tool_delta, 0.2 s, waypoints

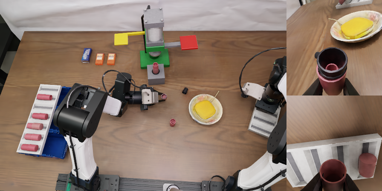R 418 787 300, 19 98 1, 54 -11 84, 25. L 19 789 354, 95 30 11, 1 32 -95, 23. Camera 856, -7 90 42, 100 8 0

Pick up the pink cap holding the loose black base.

R530472452500528536495 L555511504499518529493
